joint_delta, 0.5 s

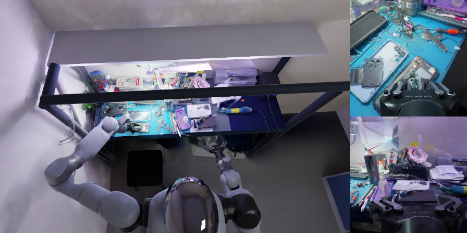R joints -106 73 31 129 14 -15 -1, 415 -211 121, 95 16 -28, 16 -99 -3, 102. L joints -1 -25 64 -86 -53 29 32, 535 254 20, 30 -44 -85, -83 -56 0, 32. Camera 9 39 1302, 42 -2 -91, -5 -100 0

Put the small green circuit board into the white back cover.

L500502500500499496501468
